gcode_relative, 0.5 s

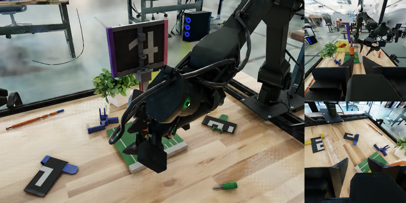R -57 53 124, 47 57 -68, 85 -50 17, 48. L 0 252 254, 1 -97 -23, -100 -1 0, 20. Camera -391 168 452, 75 -37 -55, -45 -89 0

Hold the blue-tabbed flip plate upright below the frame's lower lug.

T1 G91 G1 X46.2 Y80.0 Z-70.4 A12.7 B-0.3 C-8.6 S53.3
T2 G91 G1 X0.0 Y0.0 Z0.0 A0.0 B0.0 C0.0 S20.6
